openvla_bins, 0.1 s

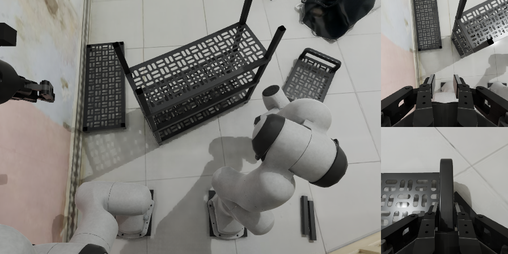R 482 36 1156, 50 55 67, -49 81 -31, 21. L -318 -64 495, -1 7 100, 100 0 1, 30. Camera 1190, 1 -35 -94

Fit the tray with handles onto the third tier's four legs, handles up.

128 121 110 128 128 128 1 128 128 128 128 128 128 89
